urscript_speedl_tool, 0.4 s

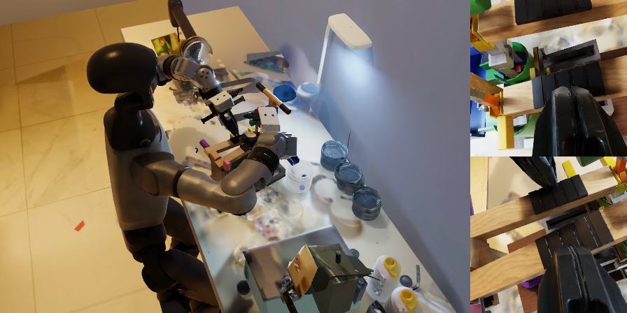R 43 848 794, -37 68 63, 93 27 26, 0. L 3 870 859, 48 66 -58, -87 25 -43, 0. Camera 1028, 0 75 67, 100 0 0

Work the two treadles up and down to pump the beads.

speedl(in_tool([0.002, -0.001, 0.000, 0.00, 0.01, 0.01]), a=5) # right
rq_move(255) # right
speedl(in_tool([-0.004, 0.001, 0.005, 0.00, 0.00, 0.00]), a=5) # left
rq_move(255) # left
